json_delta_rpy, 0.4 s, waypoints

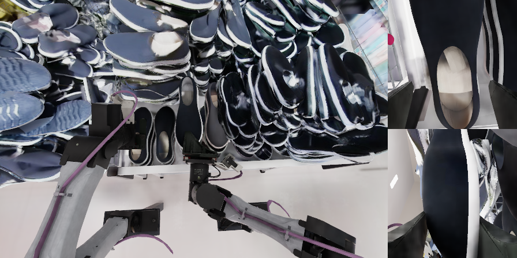R 272 -13 268, 99 -10 6, 6 -5 -100, 44. L 294 195 187, 50 -4 -86, -9 -100 0, 79. Camera 109 -5 764, 35 -4 -94, -5 -100 3

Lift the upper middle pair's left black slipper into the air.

{"right": {"position": {"x": 2.9, "y": -2.1, "z": -29.3}, "rotation": {"roll": -0.7, "pitch": 0.6, "yaw": -0.5}, "grip": 0.31}, "left": {"position": {"x": 10.8, "y": 0.7, "z": 16.2}, "rotation": {"roll": -0.3, "pitch": -3.2, "yaw": 5.2}, "grip": 0.92}}
